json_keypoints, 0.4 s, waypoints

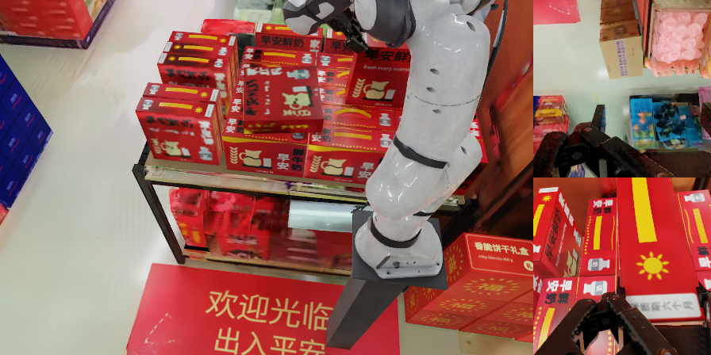R 73 -793 425, -76 -6 -65, -1 100 -8, 58. L 345 325 565, 45 1 -89, 0 100 2, 88. Camera 247 197 1136, 7 -56 -83, -99 -13 0
{"right": {"points": [163.8, -786.1, 502.8, 73.4, -831.8, 427.7, 72.7, -754.3, 421.7]}, "left": {"points": [290.7, 323.9, 671.5, 345.1, 379.3, 565.4, 344.9, 271.6, 563.7]}}

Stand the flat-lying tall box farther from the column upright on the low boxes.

{"right": {"points": [165.4, -805.3, 498.7, 73.5, -826.1, 421.9, 73.4, -787.3, 421.3]}}
